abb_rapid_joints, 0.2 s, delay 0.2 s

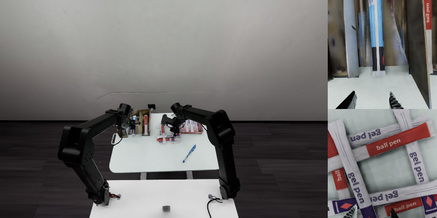R joints 28 122 87 -41 -13 -47, 384 -67 68, 7 30 -95, 97 -26 -1, 34. L joints -13 98 67 -35 -4 -11, 386 224 120, 33 0 -95, -2 -100 -1, 32. Camera -87 -9 863, 64 0 -77, -4 -100 -3
T_ROB_R: MoveAbsJ [27.9,122.3,86.9,-40.7,-12.9,-47.1], vmax, fine, tool0;
T_ROB_R: g_MoveTo 33.7;
T_ROB_L: MoveAbsJ [-12.7,97.8,67.0,-34.7,-3.8,-11.3], vmax, fine, tool0;
T_ROB_L: g_MoveTo 32.5;

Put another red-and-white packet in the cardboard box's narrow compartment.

T_ROB_R: MoveAbsJ [29.8,129.7,90.1,-41.7,-17.0,-65.4], vmax, fine, tool0;
T_ROB_R: g_MoveTo 34.1;
T_ROB_L: g_MoveTo 34.0;
